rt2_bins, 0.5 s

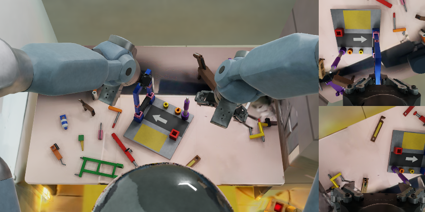R 458 -207 185, 21 0 -98, 49 86 10, 99. L 578 -13 197, 35 -24 -91, 57 82 0, 12. Camera 5 8 1215, 43 -5 -90, -11 -99 0

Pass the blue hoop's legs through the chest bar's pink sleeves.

0 128 128 128 128 128 128 11 129 127 122 128 128 128 255
